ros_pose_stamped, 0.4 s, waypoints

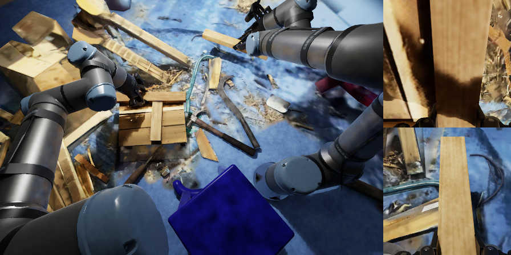R 557 -580 143, 52 26 -81, 45 -89 0, 43. L 590 -87 120, -10 -34 -94, 80 -59 12, 43. Camera 144 -11 783, 30 -21 -93, -60 -80 -2
right_pose: {position: {x: 0.5571, y: -0.5798, z: 0.1434}, orientation: {x: -0.926, y: -0.220, z: -0.299, w: 0.071}}
right_gripper: {position: 0.0431}
left_pose: {position: {x: 0.5904, y: -0.0868, z: 0.1202}, orientation: {x: 0.883, y: 0.433, z: -0.123, w: 0.130}}
left_gripper: {position: 0.0433}

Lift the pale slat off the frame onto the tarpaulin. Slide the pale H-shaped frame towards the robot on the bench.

right_pose: {position: {x: 0.5994, y: -0.7144, z: 0.0951}, orientation: {x: -0.934, y: -0.183, z: -0.301, w: 0.062}}
right_gripper: {position: 0.0032}
left_pose: {position: {x: 0.5785, y: -0.0830, z: 0.1149}, orientation: {x: 0.871, y: 0.456, z: -0.122, w: 0.136}}
left_gripper: {position: 0.0028}
